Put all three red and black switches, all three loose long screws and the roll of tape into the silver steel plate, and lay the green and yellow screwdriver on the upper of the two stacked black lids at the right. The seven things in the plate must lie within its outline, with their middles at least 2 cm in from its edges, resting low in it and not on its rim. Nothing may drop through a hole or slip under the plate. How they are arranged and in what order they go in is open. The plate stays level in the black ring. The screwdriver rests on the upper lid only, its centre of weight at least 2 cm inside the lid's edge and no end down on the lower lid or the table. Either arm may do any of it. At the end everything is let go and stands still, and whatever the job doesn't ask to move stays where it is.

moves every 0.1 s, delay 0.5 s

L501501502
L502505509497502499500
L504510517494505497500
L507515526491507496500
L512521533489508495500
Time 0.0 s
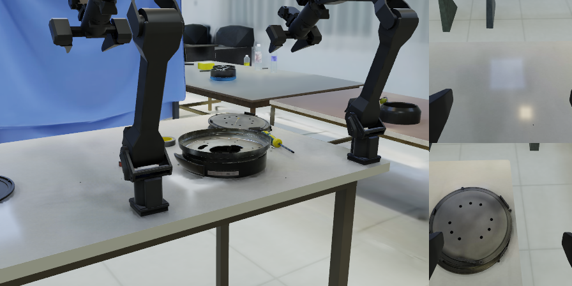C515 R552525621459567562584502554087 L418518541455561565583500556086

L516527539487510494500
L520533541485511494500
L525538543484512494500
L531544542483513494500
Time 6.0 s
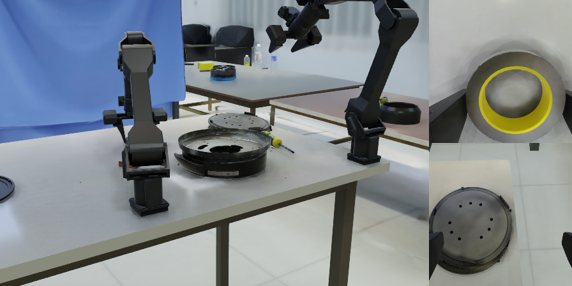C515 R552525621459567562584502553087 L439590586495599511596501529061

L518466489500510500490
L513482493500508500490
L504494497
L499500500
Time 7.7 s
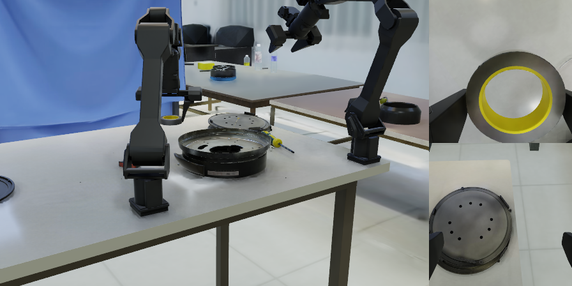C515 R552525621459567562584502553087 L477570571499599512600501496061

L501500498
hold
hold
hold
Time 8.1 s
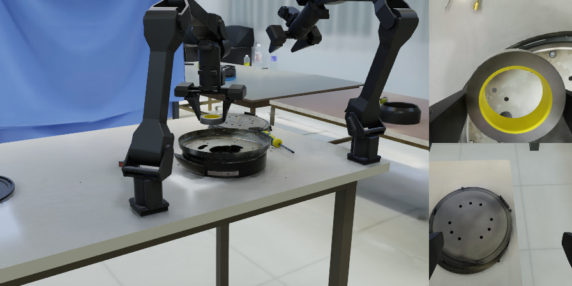C515 R552525621459567562584502553087 L500566551502599511596501473061

hold
L501504498
L502509496
L501507496
L502506497
L502507497
L502508496
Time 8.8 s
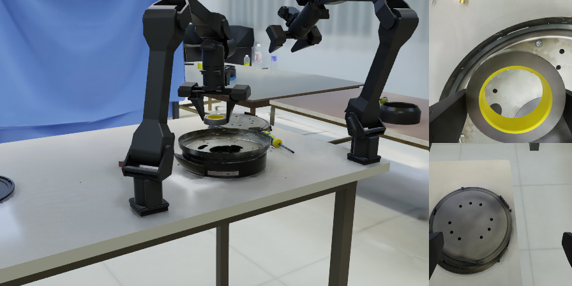C515 R552525621459567562584502553087 L500566551502599512596501473061

L502507496
L502506497
L501506497
L502505497
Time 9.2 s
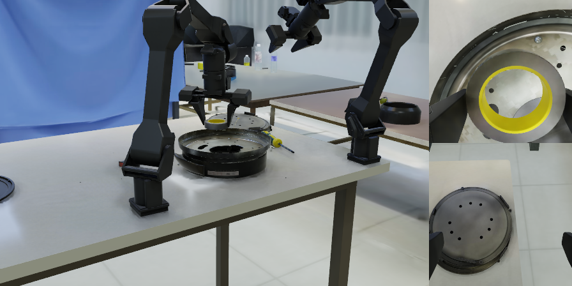C515 R552525621459567562584502553087 L501569549502599512596501473061

L501505499
L501505499
L500504499
L500505499
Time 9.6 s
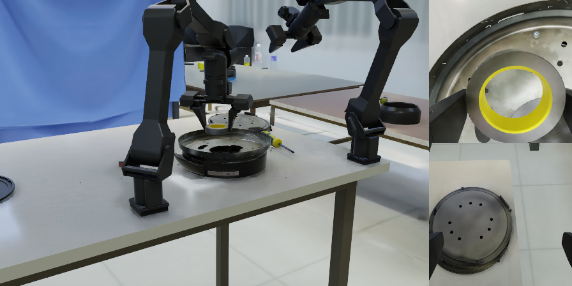C515 R552525621459567562584502553087 L501572548502599512596501473061

L501505499501500501490
L501503499
L500504499
L500504500
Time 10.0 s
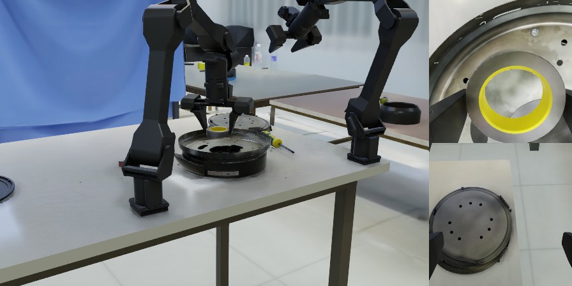C515 R552525621459567562584502553087 L502574548502599512596501473061

L500504500
L500505500
L500505500
L500504500
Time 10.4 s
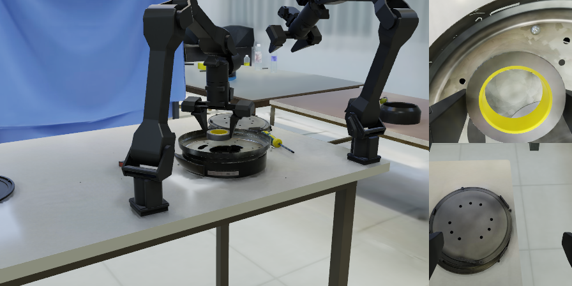C515 R552525621459567562584502553087 L502575547501599513596502473061

L500503500
hold
hold
hold
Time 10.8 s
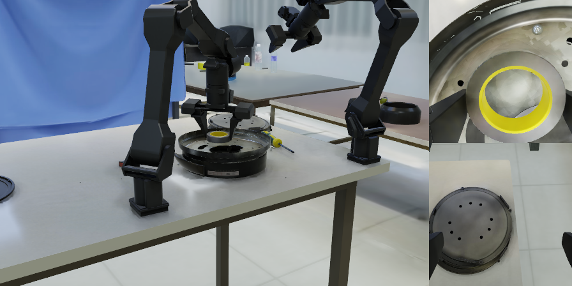C515 R552525621459567562584502553087 L502577547501599513596502473061

L500500500499500500518
L500499500499500500518
L500498500500500500514
L500498499
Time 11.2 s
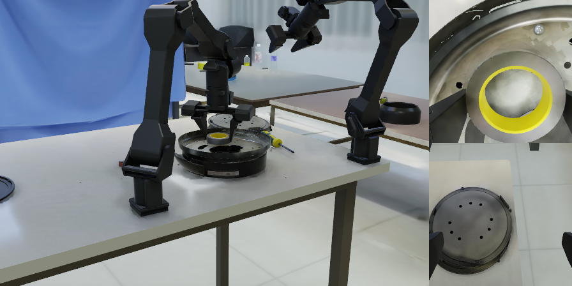C515 R552525621459567562584502553087 L502578547501599513596502473061

L498481497
L496463494
L487457493499496499500
L478462491499490499500
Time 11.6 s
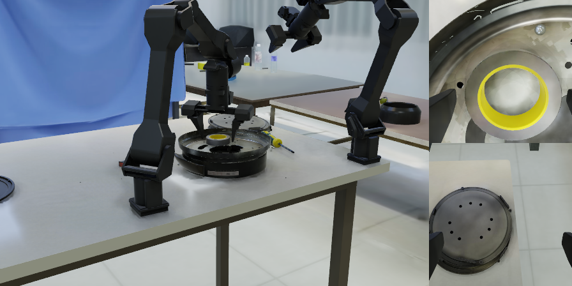C515 R552525621459567562584502553087 L502577547501599512596502473079

L471466492499487499500
L469468492499486499500
L480481495499492500500
L494493498
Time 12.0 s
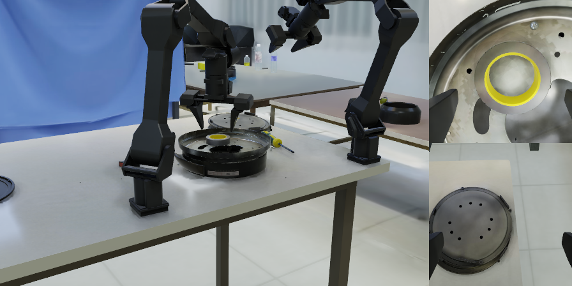C515 R552525621459567562584502553087 L500566546501599512597502474078

hold
hold
hold
hold
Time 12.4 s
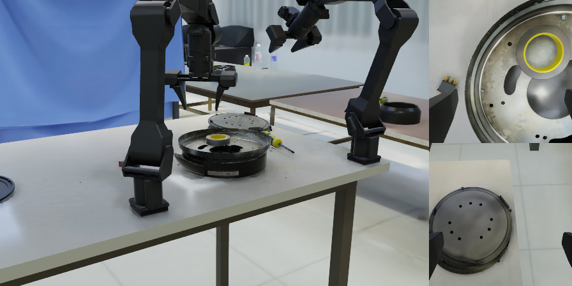C515 R552525621459567562584502553087 L489554543500599512600501492078

L497502500499497500500
L487509501499488499500
L473517502497477498500
L462524501497467498500
L454530497496460498500
L449534492495455498500
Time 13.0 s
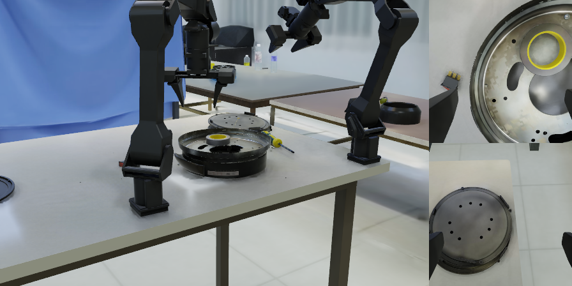C515 R552525621459567562584502553087 L489554543500599511600501491078

L448534487496453498500
L451533482496454498500
L457530479496457498500
L465526479497463498500
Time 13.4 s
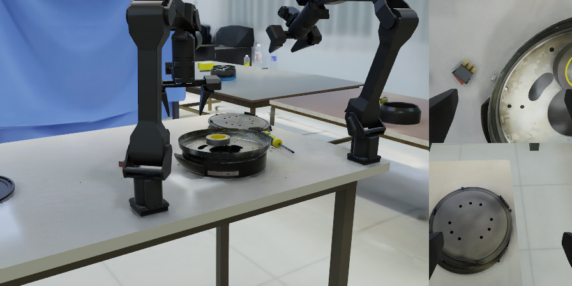C515 R552525621459567562584502553087 L475563543498600507595499533078

L475520482498471499500
L486512489499482500500
L495505495499493500500
hold
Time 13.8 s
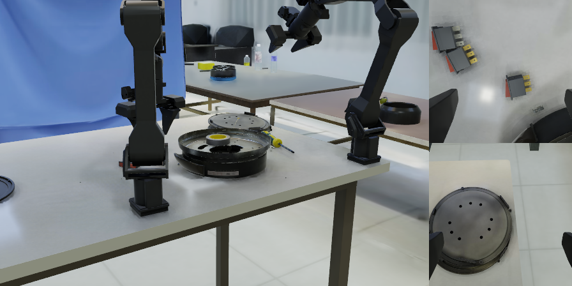C515 R552525621459567562584502553087 L455576536498600500556502583078

hold
hold
hold
L500503500500500500466
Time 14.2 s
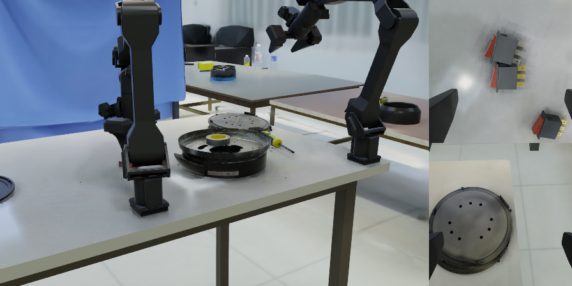C515 R552525621459567562584502553087 L448582531499600497531503595078

L500506500500500500466
L499506499500500500480
L499506499
L500506499
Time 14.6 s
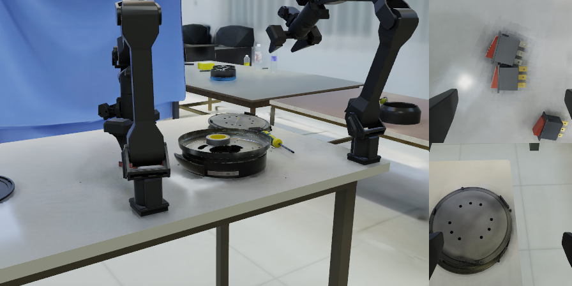C515 R552525621459567562584502553087 L448582531499600497531503595078

L500506499
L500504499
L500504500
L499504500500501499500
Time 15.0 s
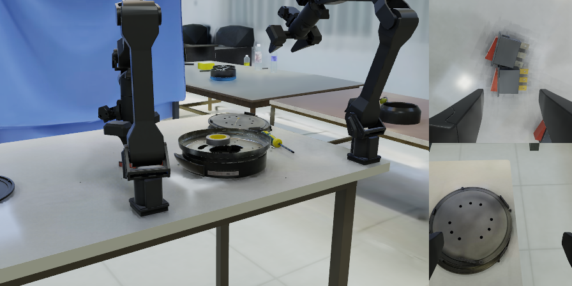C515 R552525621459567562584502553087 L448584530499600498532503595046

L499505499
L500505499
L500503500
L500503500
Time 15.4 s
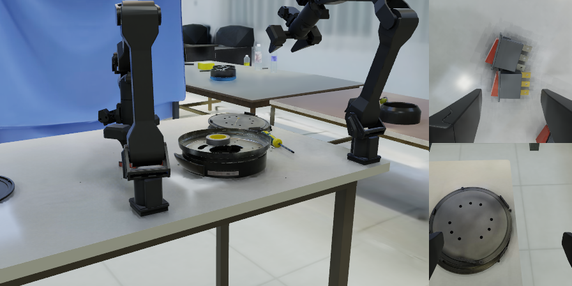C515 R552525621459567562584502553087 L448585530499600497532503595043

L500504499
L500505499
L500505499
L500505500
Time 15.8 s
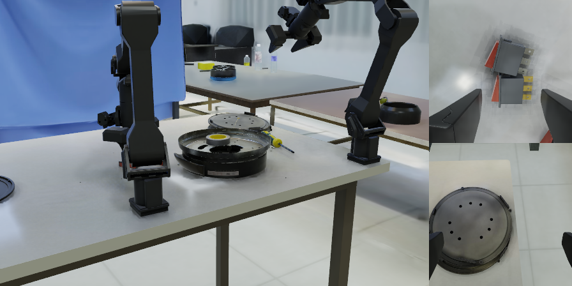C515 R552525621459567562584502553087 L448587530500600498533502594043

L500505499
L500503500
hold
hold
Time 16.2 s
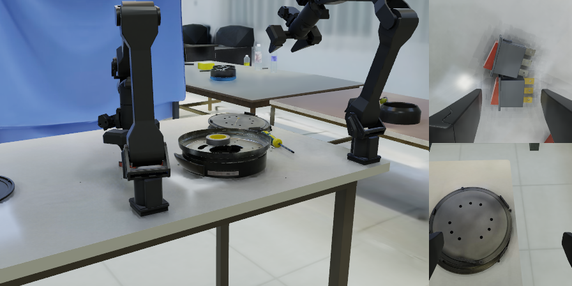C515 R552525621459567562584502553087 L448589530500600498533502594043

hold
hold
L500501499500500500466
L500501500500500500466
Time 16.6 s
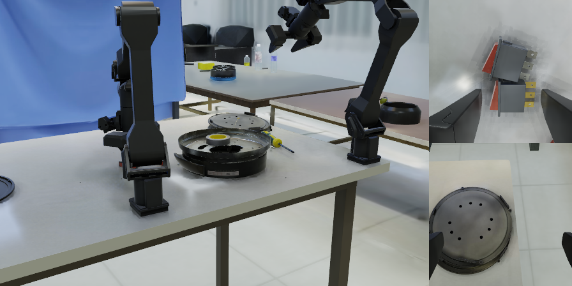C515 R552525621459567562584502553087 L448590530500600497533503594043

L500500500500500500480
L500500500500500500495
L500500500500500500495
L500500499500500500495
L500478500500500500504
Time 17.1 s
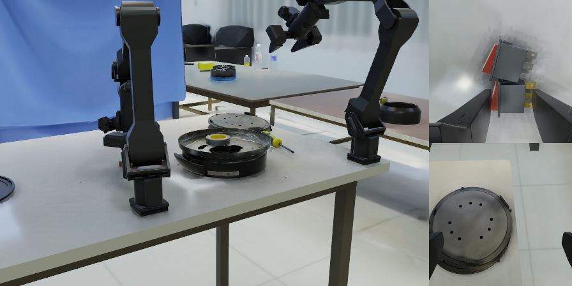C515 R552525621459567562584502553087 L448590530500600497533502594015

L500456500
L500444500
L501445499
L512449497500506501500
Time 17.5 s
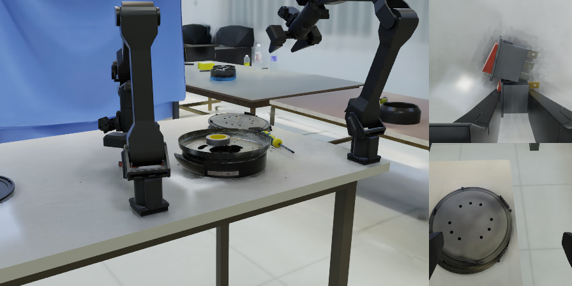C515 R552525621459567562584502553087 L448590530500600497533502594015

L523453494500511501500
L518473495500508500500
L505490498
hold
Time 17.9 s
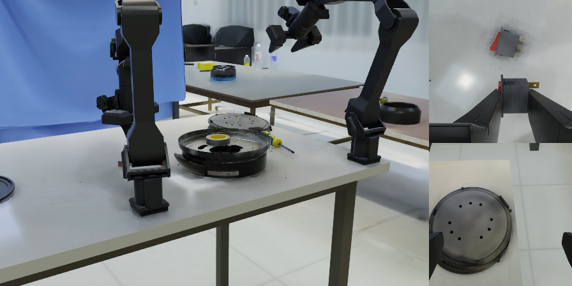C515 R552525621459567562584502553087 L448571530500600497533503595015

hold
hold
hold
L504501501501504500500
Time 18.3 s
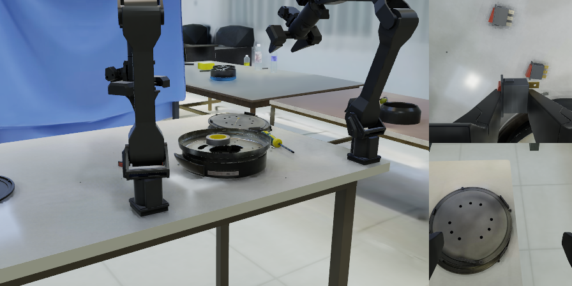C515 R552525621459567562584502553087 L454559529499600497541503591015

L515504502501513500500
L529508501500525500500
L542511500499537500500
L551514496500545500500
L556515491500551500500
L556516486500552500500
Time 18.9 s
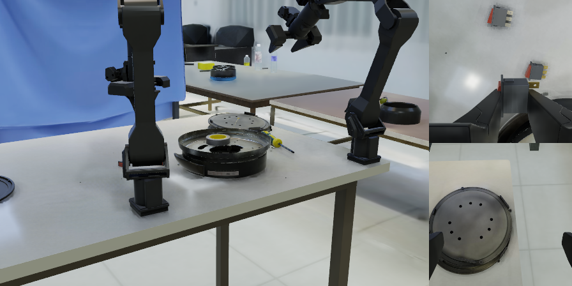C515 R552525621459567562584502553087 L456560530499600498547502588015

L554516481500552500500
L549514478501549500500
L540512477501542500500
L528510480500532500500
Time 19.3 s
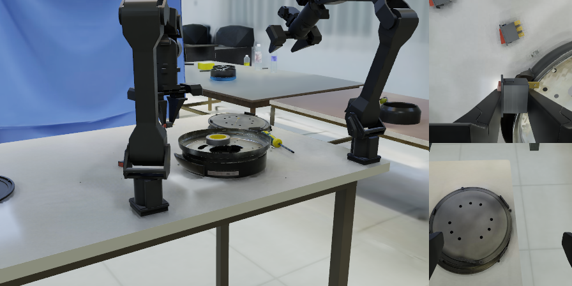C515 R552525621459567562584502553087 L476565528498600498588502547015

L516506487500519500500
L506502495500507500500
hold
hold
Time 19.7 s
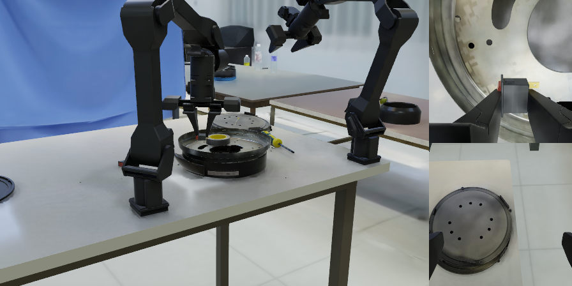C515 R552525621459567562584502553087 L496570520498600499598502480015

hold
hold
L500503501
L501505502
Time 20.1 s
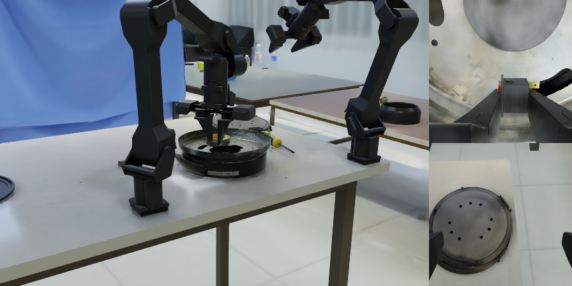C515 R552525621459567562584502553087 L500572517498600499593502464015

L500506501
L499505500
L500504500
L500505500
L500505500500500501500
L500505500
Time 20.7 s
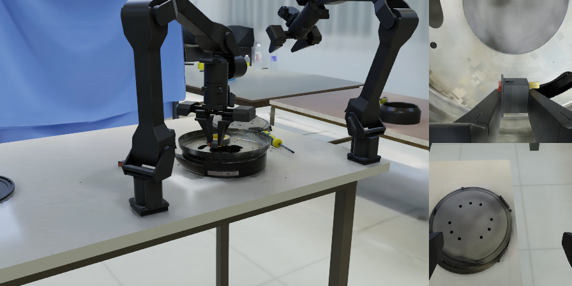C515 R552525621459567562584502553087 L500573518498600500594502465015

L499504500
L499504500
L500505500
L500505500
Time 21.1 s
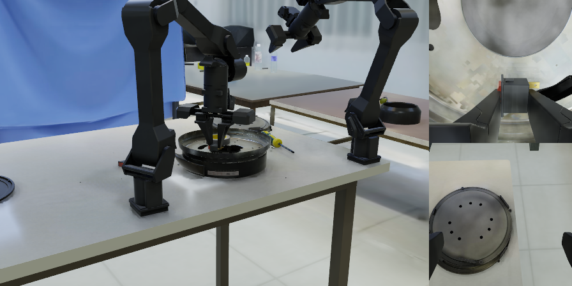C515 R552525621459567562584502553087 L500575518498600499594502465015

L499505500
L500504500
L500502500
hold
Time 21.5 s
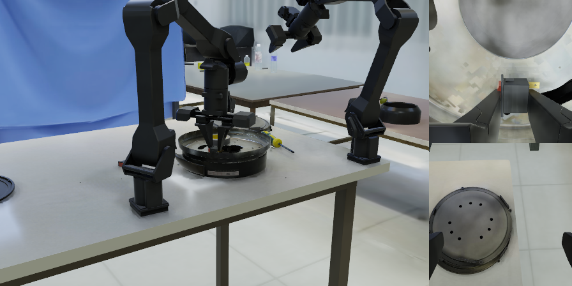C515 R552525621459567562584502553087 L500577518498600499594502465015

hold
hold
L499500500500500500526
L499500500500500500526
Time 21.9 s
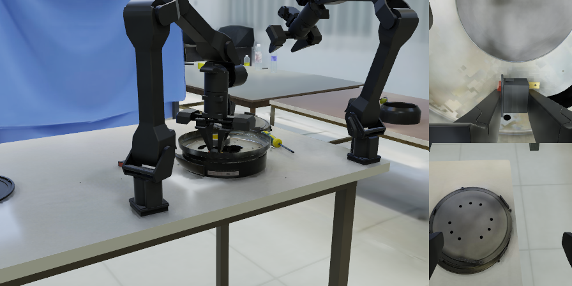C515 R552525621459567562584502553087 L500578518498600499594502465015

L500499500500500500517
L500498500
L493477502500502500500
L486458504500504500500
L473452507500508500500
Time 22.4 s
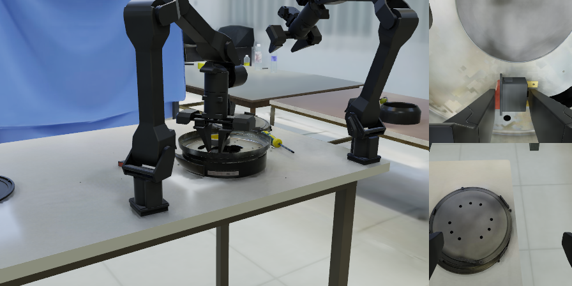C515 R552525621459567562584502553087 L500578518498600499594502465043

L464459508499512500500
L460461511500513499500
L460461510500513500500
L476477506500507500500
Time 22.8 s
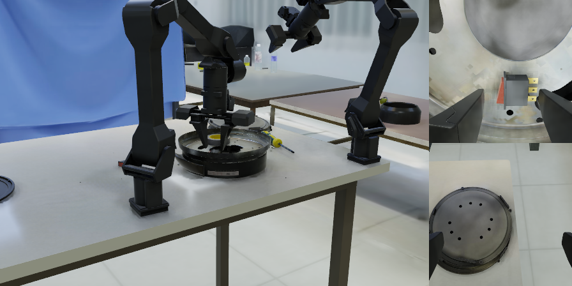C515 R552525621459567562584502553087 L497570518497600499593502463040

L492493501
hold
hold
hold
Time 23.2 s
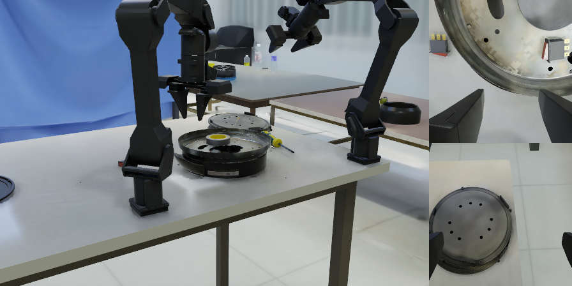C515 R552525621459567562584502553087 L482553522498600499585501448040

L496504504
L484516514
L468531524
L451544527
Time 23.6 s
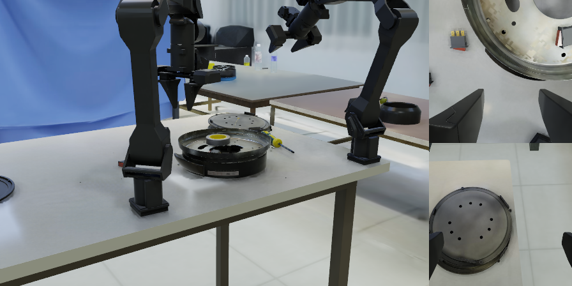C515 R552525621459567562584502553087 L480552523498600499584501446040

L439552523
L434554514
L437550504
L448540497501501500500
L468526494
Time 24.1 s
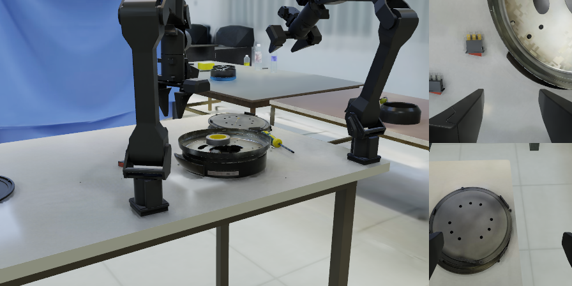C515 R552525621459567562584502553087 L468562530498600498584501446040

L487510497
L498502499
hold
hold
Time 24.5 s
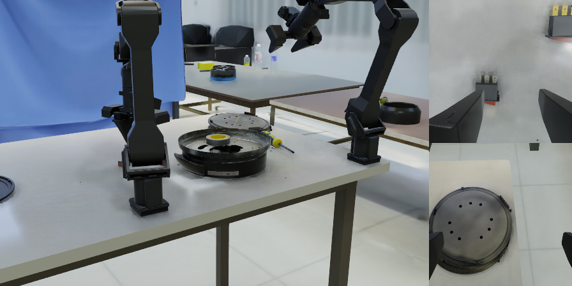C515 R552525621459567562584502553087 L444582532499600498584500446040

hold
L500503501
L500504501
L501505501500501499500
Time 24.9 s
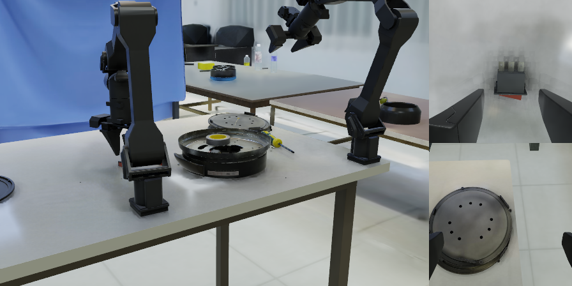C515 R552525621459567562584502553087 L441585531499600499584500445040

L501505501
L501505500
L501505500
L500505501
L500505500
L500505500
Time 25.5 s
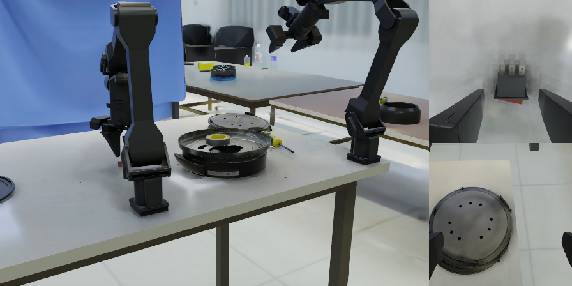C515 R552525621459567562584502553087 L441586532500600499583500445040

L500505499
L500505500
L500505500
L500504500
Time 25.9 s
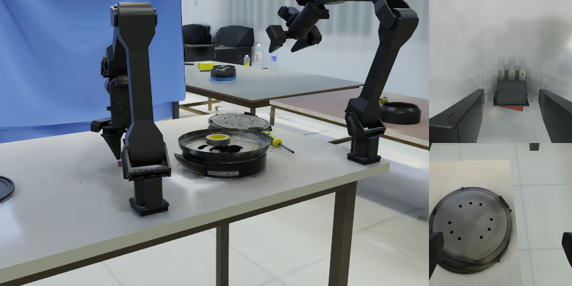C515 R552525621459567562584502553087 L441588532500600499583500445040

hold
hold
hold
hold
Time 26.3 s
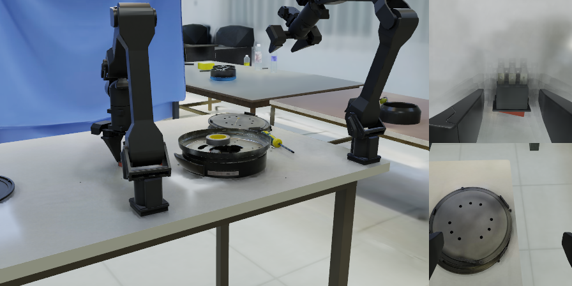C515 R552525621459567562584502553087 L441590532500600499583500445040

L500500500499500500473
L500500500499500500473
L500500500500501500486
L500500500500500500493
L500500500500500500493
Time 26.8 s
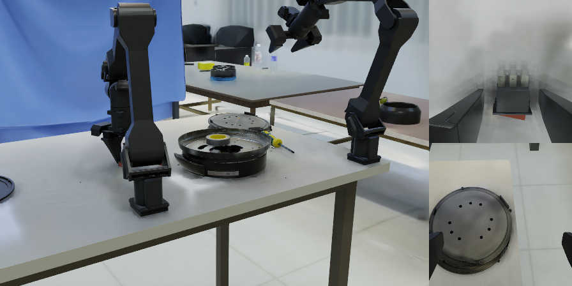C515 R552525621459567562584502553087 L441590532500600499583500445040

L500500500500500500493
L500476500
L499453500
L506442498500503500490
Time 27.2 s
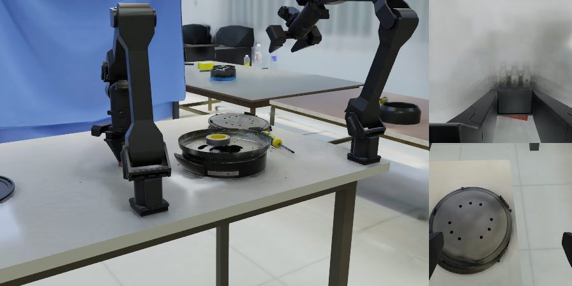C515 R552525621459567562584502553087 L441590532500600498583499444021

L512444496500505500490
L526450494500511500490
L536456491500516500490
L542460489500519500490
L541460489500518500490
